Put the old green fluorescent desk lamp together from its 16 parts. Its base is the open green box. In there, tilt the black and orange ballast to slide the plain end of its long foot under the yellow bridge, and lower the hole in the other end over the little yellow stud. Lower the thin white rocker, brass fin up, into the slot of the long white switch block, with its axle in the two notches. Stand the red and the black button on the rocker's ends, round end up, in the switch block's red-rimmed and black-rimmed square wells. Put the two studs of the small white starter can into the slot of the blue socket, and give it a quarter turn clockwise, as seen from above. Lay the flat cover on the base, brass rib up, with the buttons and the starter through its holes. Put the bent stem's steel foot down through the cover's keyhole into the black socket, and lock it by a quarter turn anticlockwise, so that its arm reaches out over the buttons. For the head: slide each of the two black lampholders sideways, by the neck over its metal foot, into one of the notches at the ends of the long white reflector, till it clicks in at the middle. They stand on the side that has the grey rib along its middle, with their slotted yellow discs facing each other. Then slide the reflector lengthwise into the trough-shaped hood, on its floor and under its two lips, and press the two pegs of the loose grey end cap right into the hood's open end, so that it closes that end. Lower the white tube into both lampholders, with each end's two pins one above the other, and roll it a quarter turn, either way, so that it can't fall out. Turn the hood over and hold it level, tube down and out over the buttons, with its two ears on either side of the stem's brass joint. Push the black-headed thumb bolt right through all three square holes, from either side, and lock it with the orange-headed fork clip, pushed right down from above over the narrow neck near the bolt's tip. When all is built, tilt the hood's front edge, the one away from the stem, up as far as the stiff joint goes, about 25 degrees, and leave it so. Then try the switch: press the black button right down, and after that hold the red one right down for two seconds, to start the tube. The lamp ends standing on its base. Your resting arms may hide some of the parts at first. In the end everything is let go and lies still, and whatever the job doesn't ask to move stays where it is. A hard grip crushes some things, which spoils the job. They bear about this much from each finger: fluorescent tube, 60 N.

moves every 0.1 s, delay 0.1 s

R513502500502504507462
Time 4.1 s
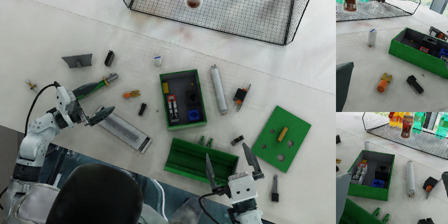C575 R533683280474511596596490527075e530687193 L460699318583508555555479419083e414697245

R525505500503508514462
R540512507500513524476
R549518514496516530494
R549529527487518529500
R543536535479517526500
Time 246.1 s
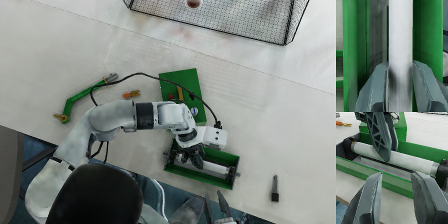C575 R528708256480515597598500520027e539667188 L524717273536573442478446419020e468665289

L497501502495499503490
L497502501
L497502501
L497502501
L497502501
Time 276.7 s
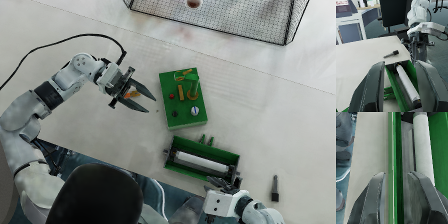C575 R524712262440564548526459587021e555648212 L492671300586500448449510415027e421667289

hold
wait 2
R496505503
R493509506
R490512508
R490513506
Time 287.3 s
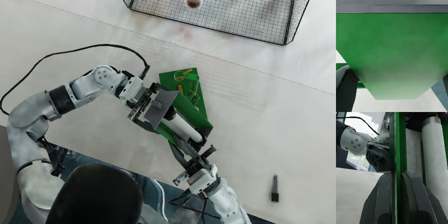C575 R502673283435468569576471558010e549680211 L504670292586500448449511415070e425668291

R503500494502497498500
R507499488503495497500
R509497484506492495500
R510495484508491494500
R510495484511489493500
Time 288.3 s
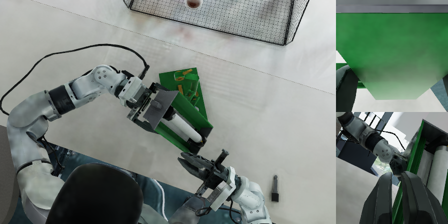C575 R507671272412470538548443567010e553675215 L504669292585501448448512415070e425665291

R508499489511487491500 L485493477520516516490
R508499490511487491500 L480494473524520521490
R499507494494490486500 L476497478527519525490
R491515498478494480500 L474501484528518526490
R488527495469498474500 L474504494529514526490
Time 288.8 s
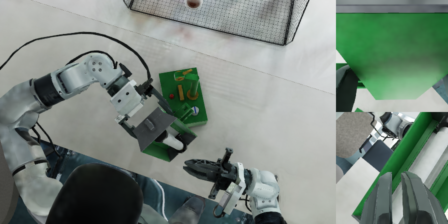C575 R508673268403488520523437574010e555669219 L496664282562545436422523441070e425652291

R490534492469500473500e504462489 L474506501530512525490
R500541488472503470500e501462489 L474508509531508525490
R508544486475504468500 L475509514532507524490
R521547481480504464500 L477511521534505523490
R529549477482504463500 L478514525535504522490
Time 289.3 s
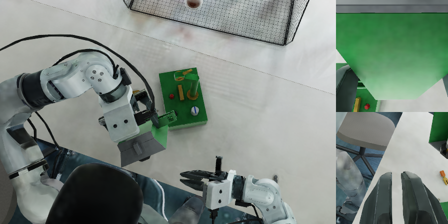C575 R511693260414548517503472596010e555648216 L485664284527591468406518471070e428636288

R541547473486503462500 L479519532535501522490
R549545472490502461500 L480521536535499521490
R558540471493501462500 L487521542538497519490
R562535471496499462500 L492520545539497516490e515482492
R568528472498497462500 L502518546537496513490e523481493
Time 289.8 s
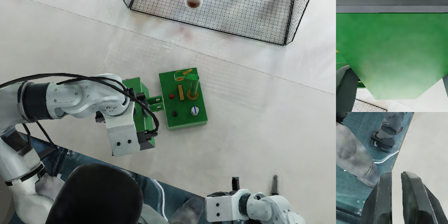C575 R533710248455589510491485598010e550633219 L480672297501598522402505483069e433627284

R573524472500495462500 L505518546533495511490
R576516475502491462500 L508517539525494508490
R579509478504487461500 L507509534520494504490
R578501485507482461500 L504503523512495501490e516494496
R573497488508479463500 L499500517507495500490e508493494
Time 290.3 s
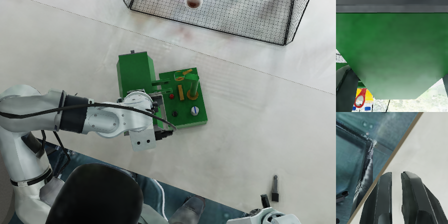C575 R563715242505599516465486593010e547628219 L484678307492588548401500483069e442623283

R563493491508475466500 L496498512504495500490
R555491497508472468500 L496499510503495500490
R538490504509468473500 L497498510504496499490
R526491510509465477500 L498497510504496499490
R509495510508462482500 L498497509503497499490
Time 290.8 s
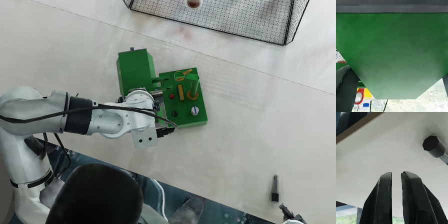C575 R579713244528588538428493569010e548630216 L483678309491587548402500481069e444621282

R498499510508460485500 L499497506
R489503506506463489500 L499498503e503495495
R483506503504466492500 Le503494494
R485506499502475495500
R488505497501481496500 L499503499
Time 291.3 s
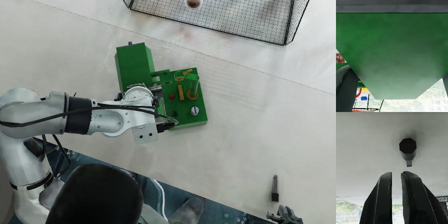C575 R572715249512579560403496524010e551635216 L483677310490586550402501479069e444620281

R496503495499490497500
R501501494498495497500
R505501493498499498500
R506501493498500498500
R506501493498500498500
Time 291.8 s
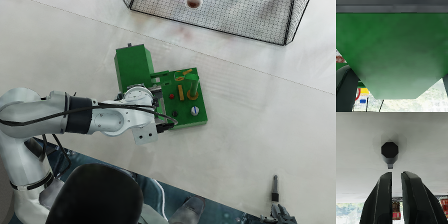C575 R570715249507578562401497515010e552636215 L483678310490586549402501479069e444620281

R505501493497500498500
R504501494
R503500496
R503500498
hold
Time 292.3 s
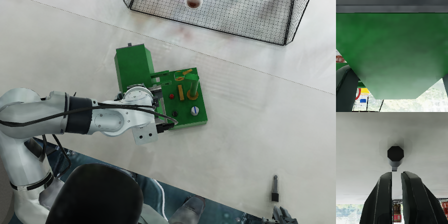C575 R571716247508579560401499515010e552636215 L483677310490586550402501479069e444620281

hold
hold
hold
R500499500501500500527
R500499500501500500527
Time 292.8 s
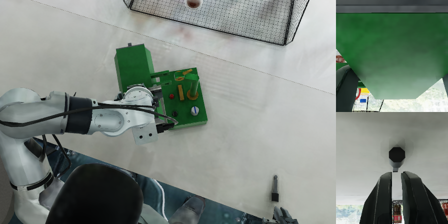C575 R571716247508580560401499515021e552636215 L483677310490586550402501479069e444620281

R500499500500500500515
hold
hold
hold
hold
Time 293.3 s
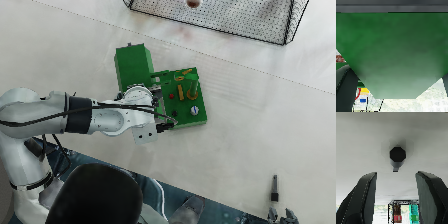C575 R572716247508580560401499515036e552637215 L483677310490586550402501479069e444620281

R499507507
R500512512501500500500
R501514513
R503511511
R503509509
R502508508
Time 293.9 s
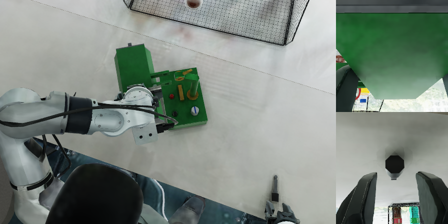C575 R571721251508580560401498515036e554641214 L483677310490586550402501479069e444620281

R502506507
R502506507
R502506507
R502506508
R502503506
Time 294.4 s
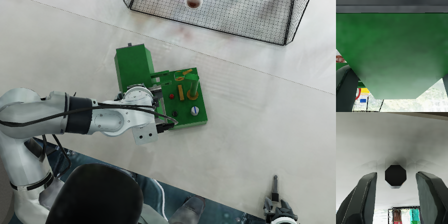C575 R572724253508580560401498515036e554644214 L483677310490586550402501479069e444620281

R501501504
R501500503
R500500504
R500499504
R500499504
R500500503
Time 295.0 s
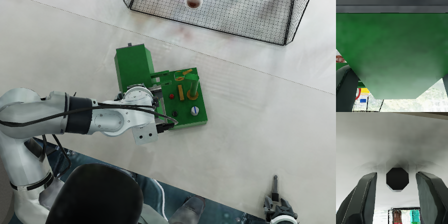C575 R572724254508580560401499515036e555645214 L483677310490586550402501479069e444620281

R500500502
hold
hold
hold
R500500500501499500471
R500500500501499500471
